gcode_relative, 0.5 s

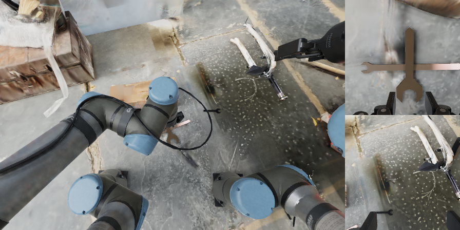R 373 -333 426, 49 0 -87, 0 -100 0, 87. L 256 14 123, 0 0 -100, 41 -91 0, 41. Camera 80 -14 747, 35 1 -94, 2 -100 0

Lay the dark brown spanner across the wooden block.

T2 G91 G1 X5.8 Y-1.5 Z-84.5 A0.0 B0.0 C0.0 S40.8
